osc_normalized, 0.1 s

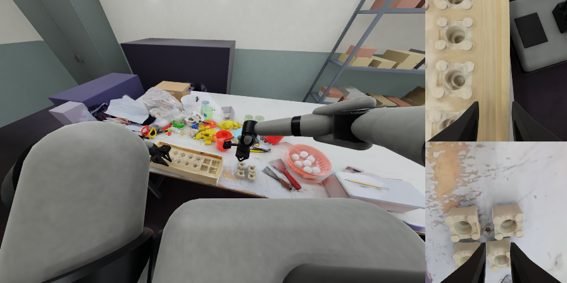R 470 -107 102, 1 1 -100, 96 -29 0, 21. L 446 304 97, -17 -55 -81, -95 30 0, 28. Base. Camera 63 58 664, 70 -1 -72, -1 -100 0

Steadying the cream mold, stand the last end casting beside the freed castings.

[0.001, -0.005, 0.034, 0.000, 0.000, 0.000, 0.52, 0.004, -0.004, 0.093, -0.002, -0.004, -0.001, 0.34, 0.000, 0.000, 0.000]
